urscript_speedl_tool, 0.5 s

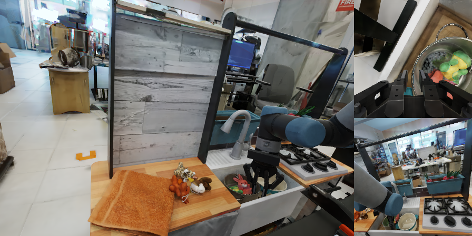R 363 421 476, 4 97 -23, -79 17 58, 21. Camera 504, 6 37 93, 99 -15 0

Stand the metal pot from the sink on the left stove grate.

speedl(in_tool([0.001, -0.001, -0.002, 0.01, -0.01, 0.00]), a=5)
rq_move(255)
